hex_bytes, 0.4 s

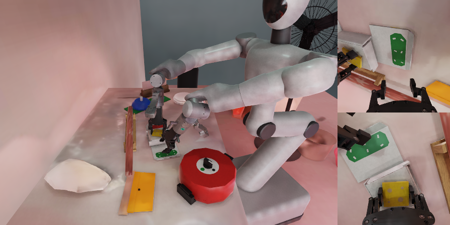R -61 586 814, -3 97 -26, -99 1 15, 51. L -26 564 681, -45 85 28, 20 41 -89, 49. Camera 646, 0 51 86, 100 1 0

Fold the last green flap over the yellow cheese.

8078017FF8038098021778008008008008008004FF
